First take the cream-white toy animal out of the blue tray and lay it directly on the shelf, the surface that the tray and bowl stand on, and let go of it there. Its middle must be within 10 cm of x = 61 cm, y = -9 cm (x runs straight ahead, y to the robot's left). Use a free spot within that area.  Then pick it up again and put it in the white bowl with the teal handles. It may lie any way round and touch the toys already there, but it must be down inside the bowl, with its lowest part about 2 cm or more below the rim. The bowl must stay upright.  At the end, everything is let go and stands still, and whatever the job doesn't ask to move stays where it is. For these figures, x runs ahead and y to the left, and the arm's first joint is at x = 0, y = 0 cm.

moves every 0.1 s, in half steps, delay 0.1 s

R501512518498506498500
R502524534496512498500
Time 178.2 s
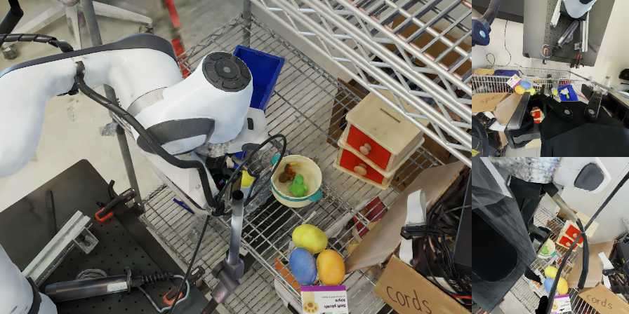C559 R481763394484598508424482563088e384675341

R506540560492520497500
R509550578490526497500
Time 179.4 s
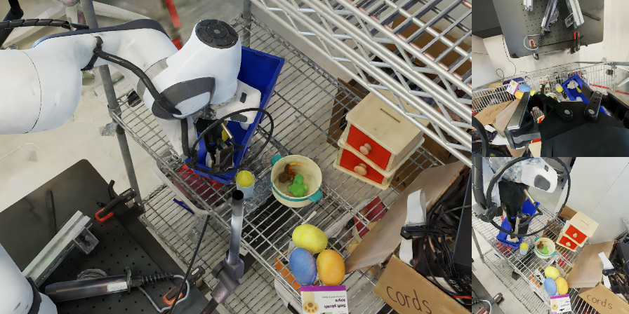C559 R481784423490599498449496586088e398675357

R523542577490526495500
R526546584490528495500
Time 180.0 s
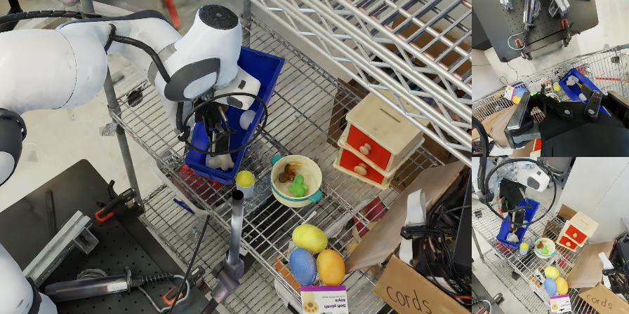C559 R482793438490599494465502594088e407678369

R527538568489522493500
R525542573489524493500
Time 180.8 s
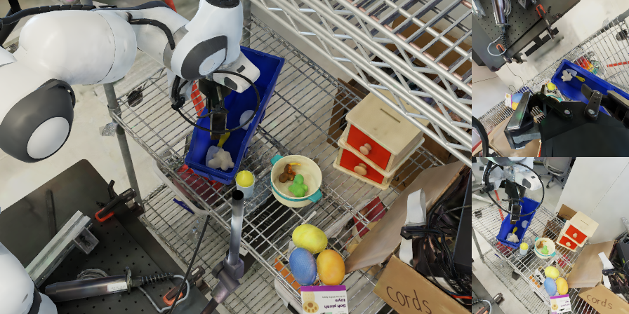C559 R485808457492599487489512599088e418688386

R526564566484530493486
R528572564484528495486
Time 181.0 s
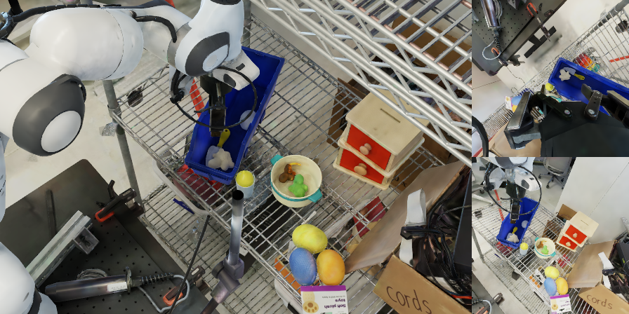C559 R485812462492599485496514599085e421691390

R530576558484526495489
R533574544486524495500
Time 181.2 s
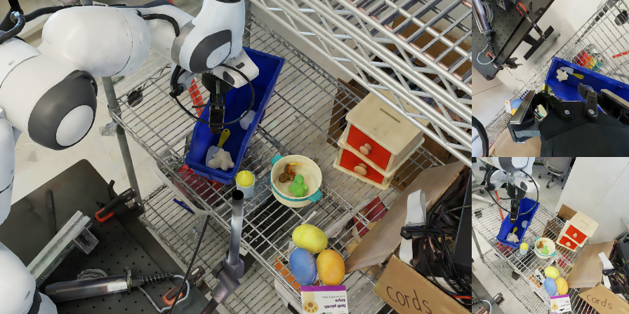C559 R486818466492598483503517599074e424696395

R532566532486520495500
R530554522488516495500
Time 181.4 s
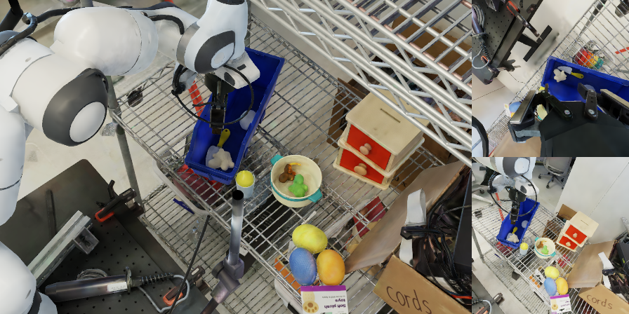C559 R487824469492598482508519598074e426701399

R525540516490512495500
R521528513492510497500
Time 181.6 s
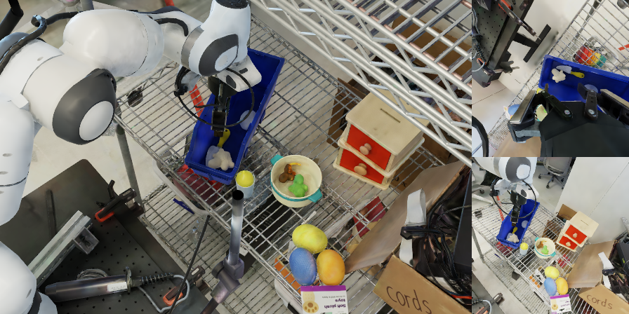C559 R488829470492598480511521597074e427704402

R517516509492508497500
R516512507494506496500
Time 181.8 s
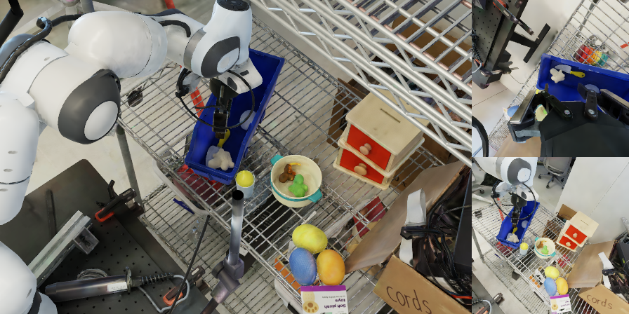C559 R489831471492598480513521597074e428707404

R514510503494506496500
R512510501494506496500
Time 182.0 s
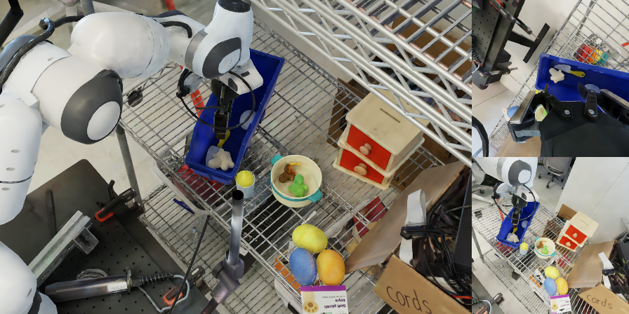C559 R489832471492597479514522597074e429708404

R512512501494506496500
R512514501494506496500
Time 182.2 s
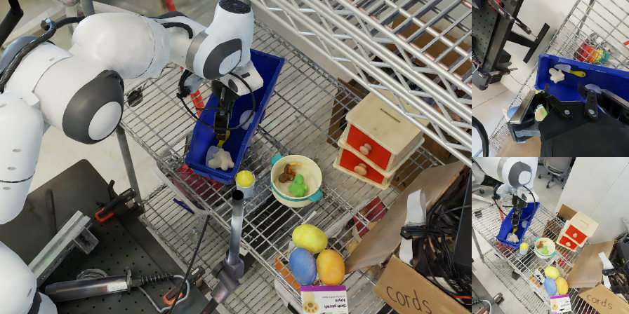C559 R489834471491597479515522596074e429709405

R512510503494504496500
R512506503494504496500
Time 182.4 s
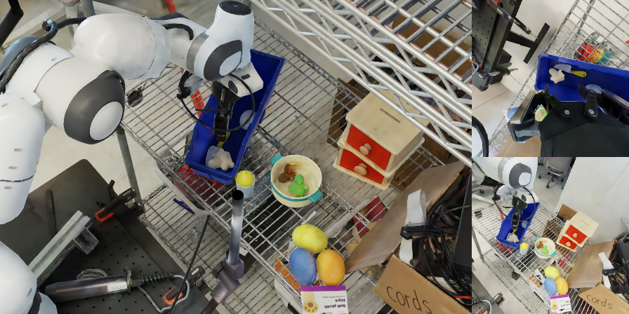C559 R489835471491597478516523596074e429709405

R512500503
R512496503
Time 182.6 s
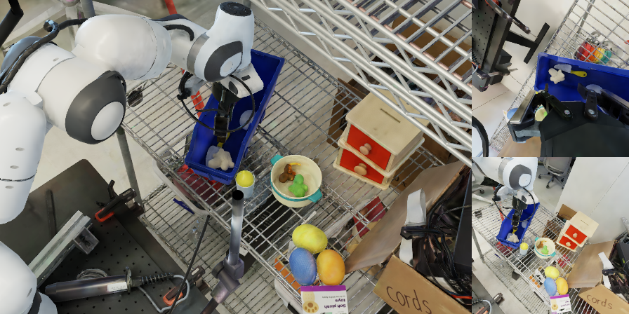C559 R490836471491597478516523596074e429710406

R510494501
R510492501
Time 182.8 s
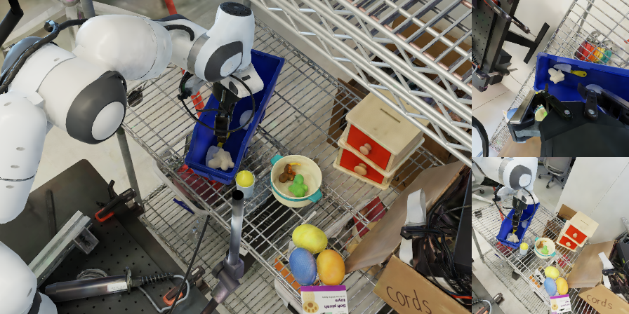C559 R490836471492597478516523596074e429710406

R508494499
R504496500
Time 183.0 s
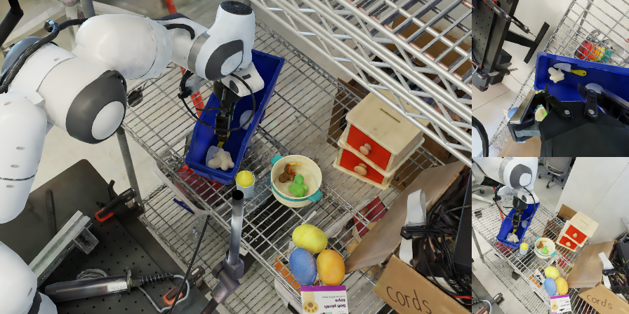C559 R491835471492597477517524596074e429711406

hold
hold
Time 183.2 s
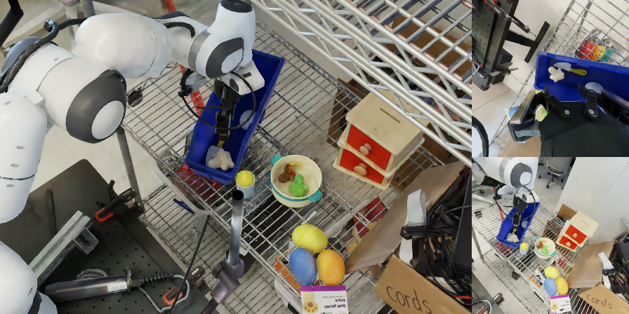C559 R491835471493597476517525595074e429711407

hold
hold
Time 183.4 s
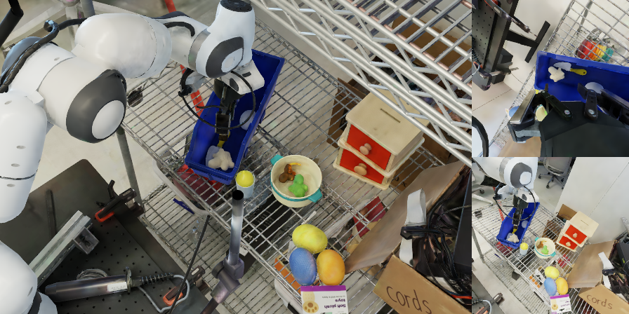C559 R491835471493597476517525595074e429711407

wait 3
R500516494
R499536490498500500500
R499562484496502498500
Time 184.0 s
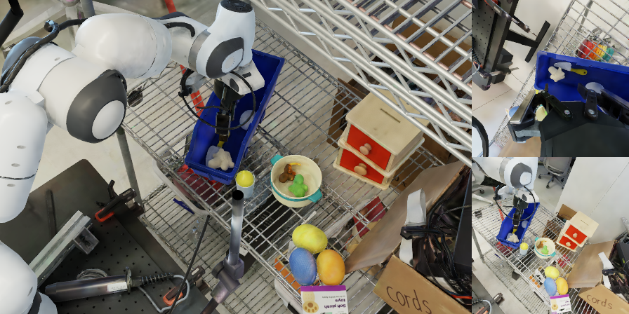C559 R491836471492597475517526595074e429712407

R499584480494502496500
R501590482496502496500
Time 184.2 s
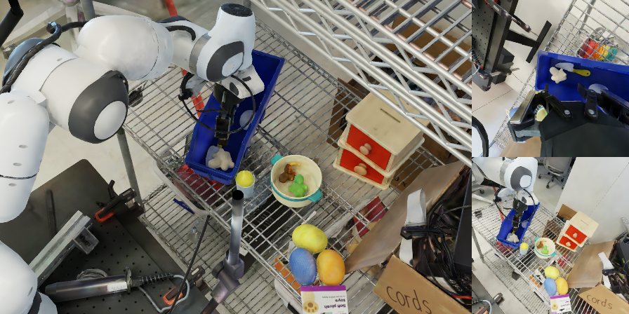C559 R490841468492596473518528594074e430714408

R501588486498502494500
R501576488
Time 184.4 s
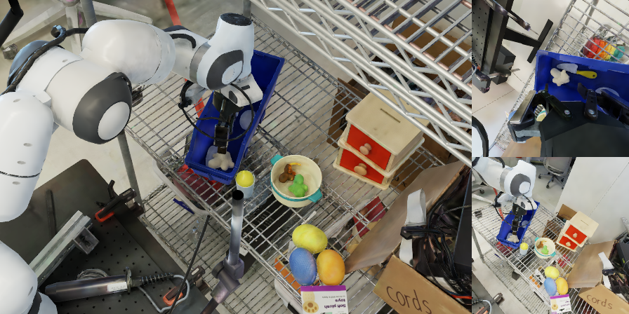C559 R490847466492595471518530594074e431717410

R503566492500500494500
R504552494
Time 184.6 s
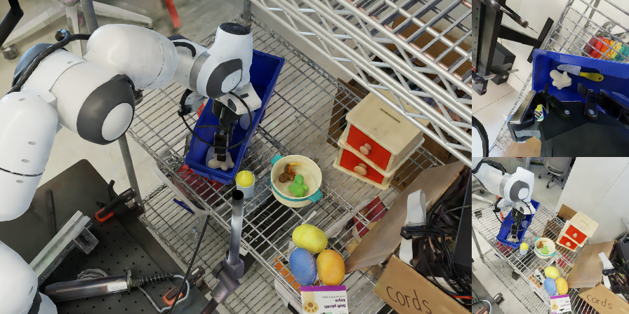C559 R490853465492595470519531593074e431719411

R504544494
R504534498
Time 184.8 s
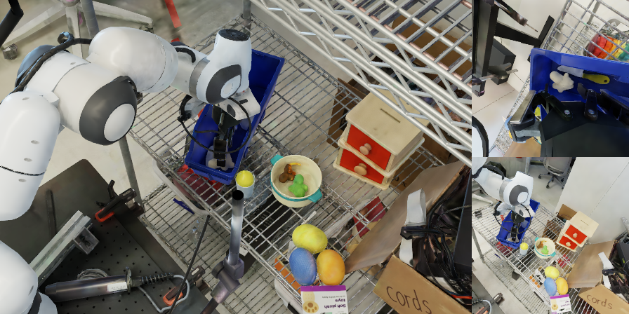C559 R489856464493595469519532593074e432721412

R504526500
R504516502
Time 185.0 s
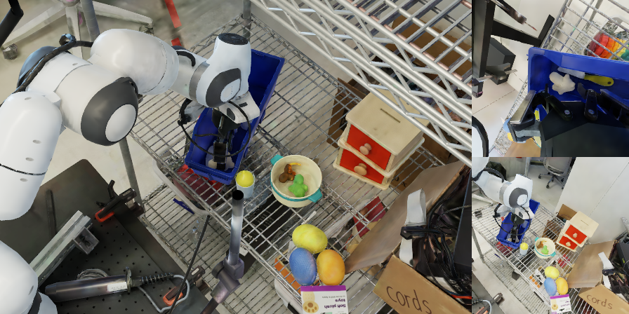C559 R489858464493595469519532593074e432722412

R504510504
R504506506
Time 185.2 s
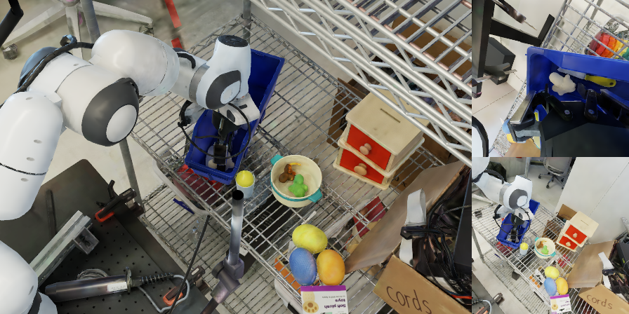C559 R489859463493595469519532593074e432723412

R504506506
R502504502504500498460
